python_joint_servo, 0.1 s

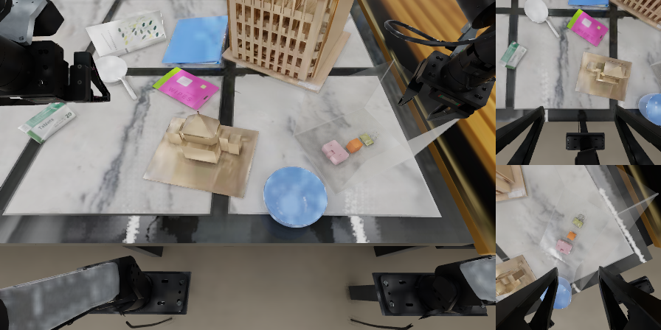R joints 11 93 98 -83 2 43, 320 -257 233, 22 0 -97, -53 -84 -12, 58. L joints 14 77 98 -85 6 10, 270 357 306, 45 -1 -89, 3 -100 2, 98. Camera 2 77 556, 50 0 -87, 0 -100 0
right.servo_j([0.183, 1.618, 1.712, -1.442, 0.043, 0.752])
right.gripper.move(0.058)
left.servo_j([0.243, 1.340, 1.704, -1.478, 0.113, 0.180])
left.gripper.move(0.098)

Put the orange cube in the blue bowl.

right.servo_j([0.274, 1.739, 1.790, -1.436, 0.116, 1.115])
right.gripper.move(0.057)
